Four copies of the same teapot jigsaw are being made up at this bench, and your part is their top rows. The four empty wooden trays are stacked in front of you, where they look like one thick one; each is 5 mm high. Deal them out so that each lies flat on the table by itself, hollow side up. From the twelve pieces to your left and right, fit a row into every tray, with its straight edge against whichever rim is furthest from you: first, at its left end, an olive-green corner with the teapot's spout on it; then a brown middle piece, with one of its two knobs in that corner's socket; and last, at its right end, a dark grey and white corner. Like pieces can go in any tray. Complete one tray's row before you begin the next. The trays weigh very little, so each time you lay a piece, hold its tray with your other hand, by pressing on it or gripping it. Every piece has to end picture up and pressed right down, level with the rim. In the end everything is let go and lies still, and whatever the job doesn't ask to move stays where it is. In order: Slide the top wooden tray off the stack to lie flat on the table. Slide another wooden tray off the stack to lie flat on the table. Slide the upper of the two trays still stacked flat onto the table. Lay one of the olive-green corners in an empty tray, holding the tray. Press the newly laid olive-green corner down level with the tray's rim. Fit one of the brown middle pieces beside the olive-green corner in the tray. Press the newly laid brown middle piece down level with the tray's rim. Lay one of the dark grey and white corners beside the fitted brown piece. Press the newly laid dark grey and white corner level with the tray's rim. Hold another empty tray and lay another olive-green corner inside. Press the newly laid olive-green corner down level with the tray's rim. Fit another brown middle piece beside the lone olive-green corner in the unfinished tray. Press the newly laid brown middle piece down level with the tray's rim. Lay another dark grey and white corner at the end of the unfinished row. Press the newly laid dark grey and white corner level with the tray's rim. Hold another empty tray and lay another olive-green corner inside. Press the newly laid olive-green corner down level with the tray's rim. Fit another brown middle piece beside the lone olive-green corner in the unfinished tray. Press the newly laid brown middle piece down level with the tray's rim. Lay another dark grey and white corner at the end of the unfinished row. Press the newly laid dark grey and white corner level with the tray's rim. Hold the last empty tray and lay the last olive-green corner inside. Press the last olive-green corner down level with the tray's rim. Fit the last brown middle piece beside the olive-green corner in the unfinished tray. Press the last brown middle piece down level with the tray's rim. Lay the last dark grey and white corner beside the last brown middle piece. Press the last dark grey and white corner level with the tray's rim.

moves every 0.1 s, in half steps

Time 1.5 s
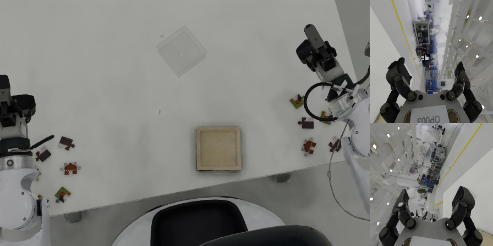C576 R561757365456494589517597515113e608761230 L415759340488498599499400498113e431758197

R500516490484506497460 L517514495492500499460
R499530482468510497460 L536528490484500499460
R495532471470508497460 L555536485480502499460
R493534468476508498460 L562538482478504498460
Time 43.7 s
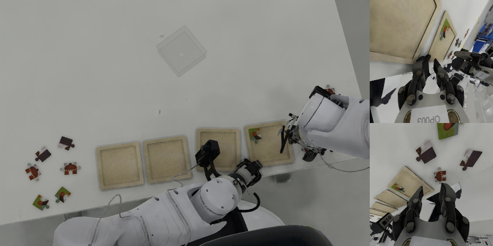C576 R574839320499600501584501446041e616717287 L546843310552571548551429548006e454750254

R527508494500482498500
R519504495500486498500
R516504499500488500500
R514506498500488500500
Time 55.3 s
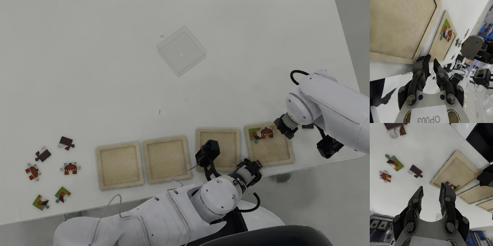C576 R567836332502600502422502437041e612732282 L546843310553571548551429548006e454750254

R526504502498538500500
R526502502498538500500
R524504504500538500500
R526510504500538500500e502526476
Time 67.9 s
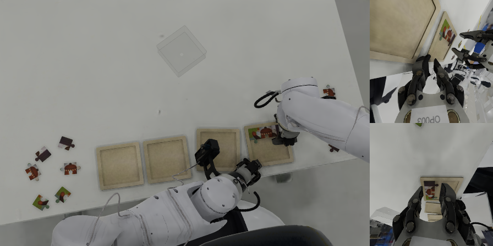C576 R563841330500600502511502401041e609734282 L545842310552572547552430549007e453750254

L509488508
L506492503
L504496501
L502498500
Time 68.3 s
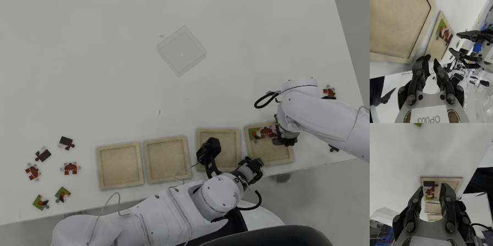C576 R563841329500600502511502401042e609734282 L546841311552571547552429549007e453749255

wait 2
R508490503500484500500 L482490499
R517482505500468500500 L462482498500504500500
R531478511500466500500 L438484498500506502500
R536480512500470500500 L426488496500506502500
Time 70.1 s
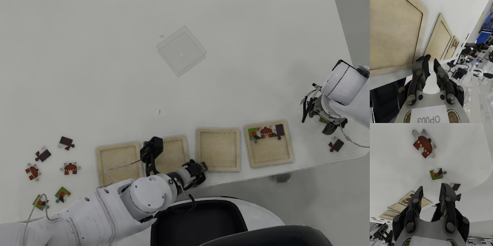C576 R587839337499600501581502442042e613717289 L512840308557570542556429542007e425741251

R523506510500480498500 L499508494
R519508507500478500500 L499506496
R519508507500480498500 L499504496
R515506505500484498500 L499504496
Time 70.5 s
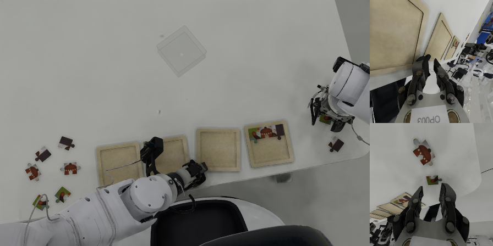C576 R591840339499600501589502454042e612717290 L512840308557570542556429542007e425741251

R509506506500486500500 L499504496
R512508504500486500500 L499504496
R512510504500486498500 L498502498
R508508499500490498500
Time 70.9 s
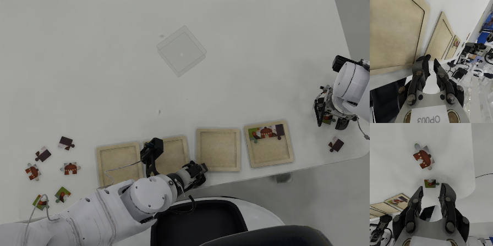C576 R594842340498600501593502463042e611718290 L512841308557571542556429542007e425742251

R500508498
R498510498
R498508500
R498504500
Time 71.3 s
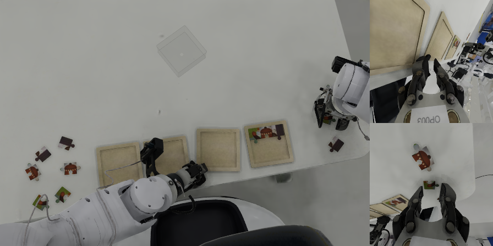C576 R594843340499600501593502464042e610718290 L512841308557571542556429542007e425742251

hold
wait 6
R500502500 L498504502500504500500
R498504500 L496508501500508500500
R498506500 L495508505
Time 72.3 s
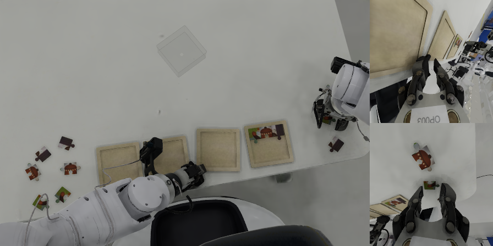C576 R594843340499600501593501464042e609719290 L511842307558571540558430541007e426741251

R498506500 L499508504
R500506500 L504506503
R500506500 L504508499
R500504500 L504504499
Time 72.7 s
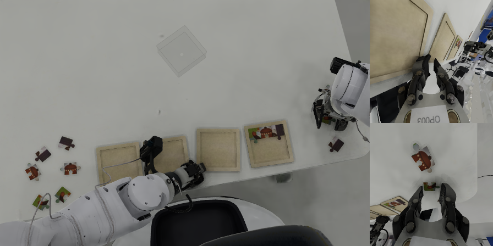C576 R594844340499600501593501464042e609720290 L511843308559571540558429540007e427742252

L501504496
L501504496
L501504496
L501504496
L501504496
L501504496
L500504498
L500504498
L501504496
L499504496
L499504496
L499502496
R498502498500500500495 L501502496
R498502498500500500495 L501504496
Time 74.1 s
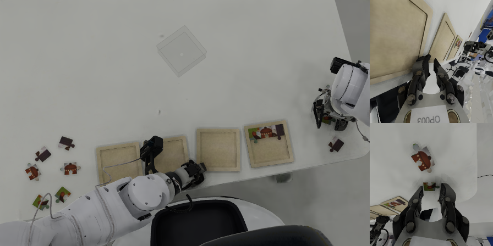C576 R594844340499600501593501464040e609720290 L511843308559570540558429540007e427742252

R498502500500500500495 L499504496
R498502500500500500495 L499502496
R496502497500500500495 L501502496
R496502497500500502495 L501504496
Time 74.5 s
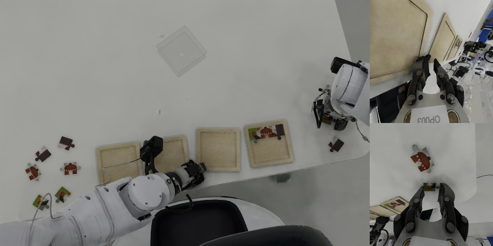C576 R594844340500600501593501464036e609720290 L511843308559570540558429540007e427742252

R496502497500500502495 L499504496
R496502497500500502495 L499502496
R496494497500500500508 L501502496
R496486497 L501504496
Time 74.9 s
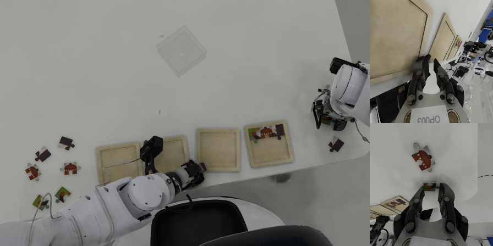C576 R593844339499600501593501464035e609720290 L511843308559570540558429540007e427742252

R480478497500516500500 L499504496
R466476496500532500500 L499502496
R439478492500532502500 L501502496
R431480490500528502500 L501504496
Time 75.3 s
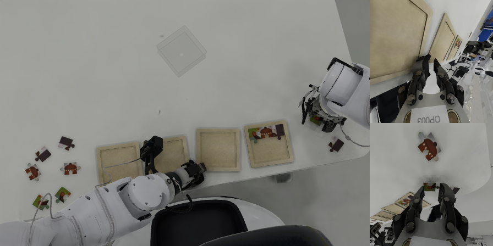C576 R585840338500600501584500446035e610718290 L511843308559570540558429540007e427742252

R431484488500524502500 L499504496
R431492487500524502500 L499502496
R425498486500524502500 L499502496
R432500485500522502500 L501504496
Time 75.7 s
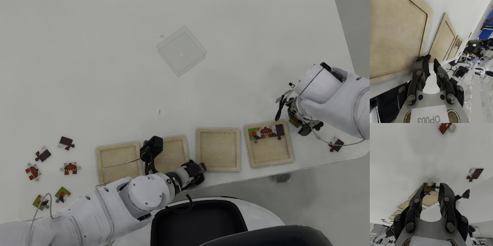C576 R572838336500600502573501431035e608721290 L511843308559570540558429540007e427742252

R430500484500524502500 L501504496
R428500484500526502500 L498502498
R428500484500522502500e468512509 L498502498
R430502484498522502500e464506512 L501502496
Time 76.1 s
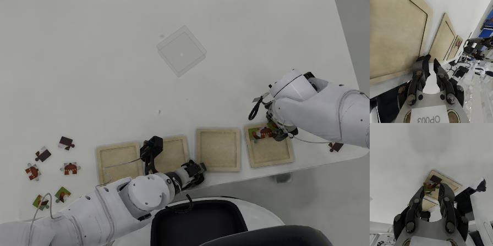C576 R558838333500600502558501419035e603725290 L511843308559570540558429540006e427742252

R431498488500524500500 L501502496
R435498491500522500500 L500502498
R434502485498522502500 L500502498
R429502486500526502500 L498502498
